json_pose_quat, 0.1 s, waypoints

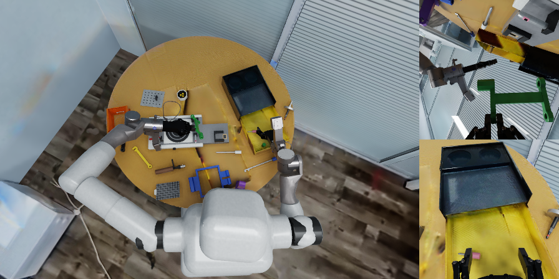R 461 -236 97, 79 11 -61, 15 -99 1, 70. L 431 115 198, 3 -95 -32, 90 16 -40, 8. Camera 38 52 1227, 31 -1 -95, -2 -100 0
{"right": {"position": [0.461, -0.236, 0.097], "rotation": [0.027, -0.893, -0.071, -0.443], "gripper": 0.070}, "left": {"position": [0.431, 0.115, 0.198], "rotation": [0.320, 0.425, 0.692, -0.487], "gripper": 0.008}}

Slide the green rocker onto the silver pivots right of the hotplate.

{"left": {"position": [0.416, 0.116, 0.173], "rotation": [0.303, 0.536, 0.686, -0.388], "gripper": 0.000}}
